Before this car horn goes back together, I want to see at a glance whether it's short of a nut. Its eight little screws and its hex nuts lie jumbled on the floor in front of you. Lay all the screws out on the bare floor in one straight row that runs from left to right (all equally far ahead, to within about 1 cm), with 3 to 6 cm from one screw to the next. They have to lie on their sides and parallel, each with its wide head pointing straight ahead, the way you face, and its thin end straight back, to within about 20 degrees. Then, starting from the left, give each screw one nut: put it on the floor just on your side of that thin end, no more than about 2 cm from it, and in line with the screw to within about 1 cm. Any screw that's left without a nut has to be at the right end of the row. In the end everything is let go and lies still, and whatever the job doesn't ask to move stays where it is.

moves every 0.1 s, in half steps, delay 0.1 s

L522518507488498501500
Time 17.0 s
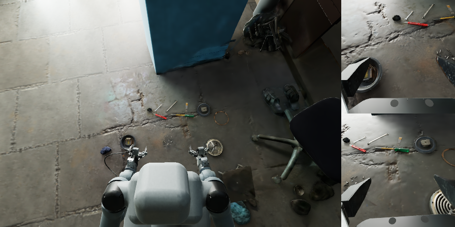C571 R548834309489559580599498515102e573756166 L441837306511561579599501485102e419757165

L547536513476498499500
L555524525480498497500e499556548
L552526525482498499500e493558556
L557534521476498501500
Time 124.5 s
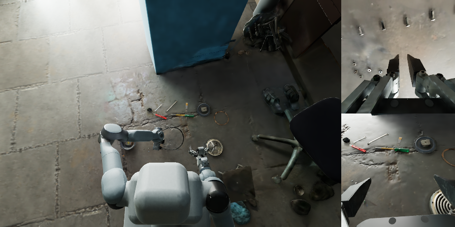C571 R548834309489559580599498515102e573756166 L476883318500600500402500517014e411747303

L525506523
L525506521
L529504520
L521504517
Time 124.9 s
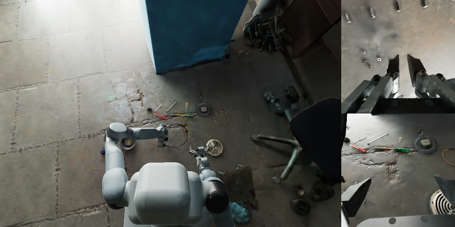C571 R548834309489559580599498515102e573756166 L483884323500600500402500517014e417748305

L517504511
L514504507
L512504507
L510504507
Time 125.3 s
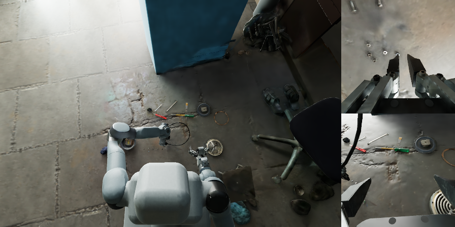C571 R548834309489559580599498515102e573756166 L486885325500600500402500517014e421749306

L512504507
L514504507e506516492
L510502503e499518490
L504502498
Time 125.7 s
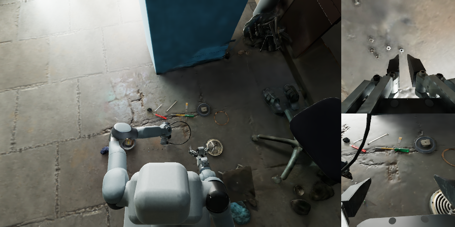C571 R548834309489559580599498515102e573756166 L489885327500600500402500517014e423751305

hold
hold
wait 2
L498508498
L498512498
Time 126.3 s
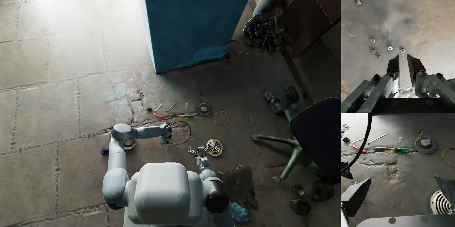C571 R548834309489559580599498515102e573756166 L489885327500600500401500517014e423752305

L500516498
L502516496
L500518496
L500514498
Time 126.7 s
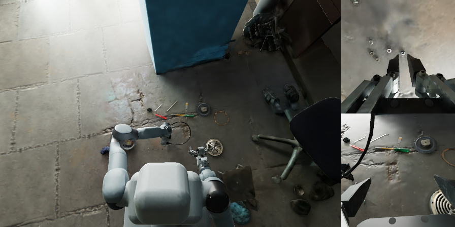C571 R548834309489559580599498515102e573756166 L489888327500600500401500517014e423753304

L500506498e497514490
Le496510492
hold
hold
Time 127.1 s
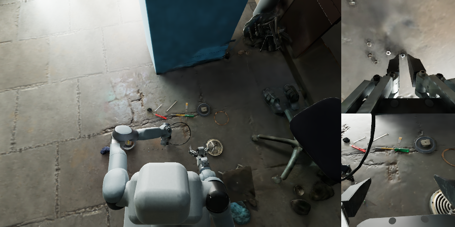C571 R548834309489559580599498515102e573756166 L488889326500600500401500517014e423755303

hold
L502502500500500500495
L502502500500500500495
L500502500500500500495
L500502498500500500495
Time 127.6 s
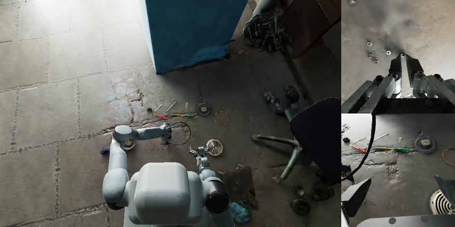C571 R548834309489559580599498515102e573756166 L489889326500600500401500517009e424755303

L500502500500500500495
L500500500500500500495
L500500500500500500495
L500480500500500500495
L500460500500500500507
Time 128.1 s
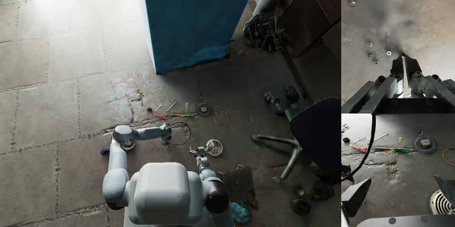C571 R548834309489559580599498515102e573756166 L488889326500600500401500517006e423755303

L479464485
L460480466
L453492457
L459494452
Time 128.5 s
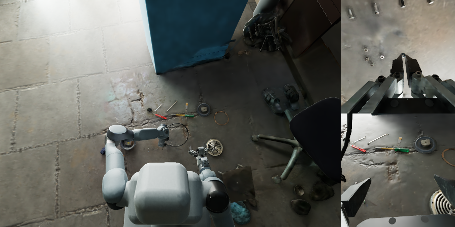C571 R548834309489559580599498515102e573756166 L483884322500600500401500516006e415752302

L457494450
L455496454
L455500454
L453504451
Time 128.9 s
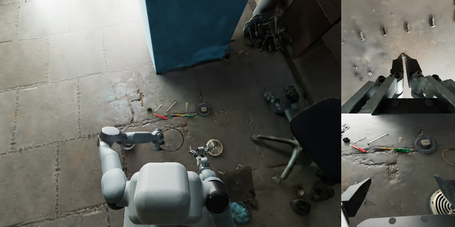C571 R548834309489559580599498515102e573756166 L474884313500600500401500517006e406750299

L455506452
L465506456
L472504466e480490495
L470506470e484488497
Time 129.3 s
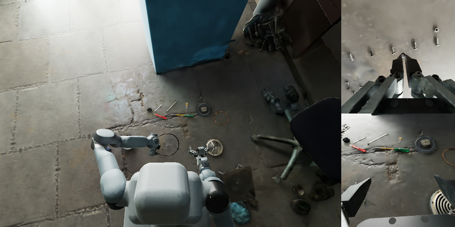C571 R548834309489559580599498515102e573756166 L466885305500600500401500517006e399749296

L477502479
L481502485
L485502487
L491500490
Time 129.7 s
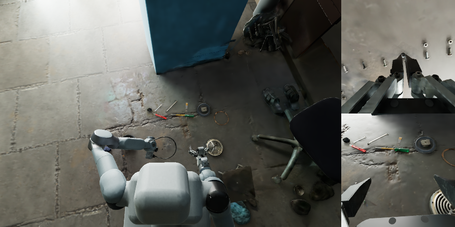C571 R548834309489559580599498515102e573756166 L461886301500600500401500517006e396748295

L496506496
L500512500
L498516500
L500514500
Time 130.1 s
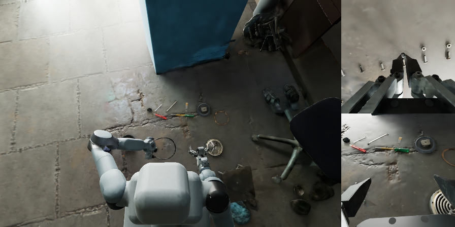C571 R548834309489559580599498515102e573756166 L460887300500600500401500517006e396748294

L500510502
L500506502
hold
hold
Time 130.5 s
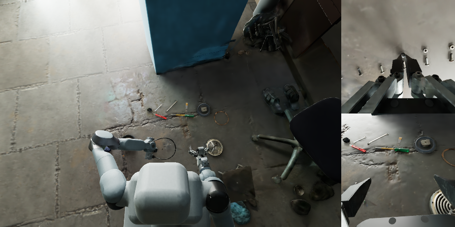C571 R548834309489559580599498515102e573756166 L460889300500600500401500517006e397749294

hold
hold
L500498500500500500514
L500496500500500500508
L500482500500500500505
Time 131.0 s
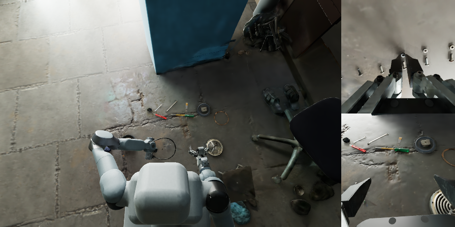C571 R548834309489559580599498515102e573756166 L460889300500600500401500517012e397749294

L498466502
L523470521
L550482537
L561488547
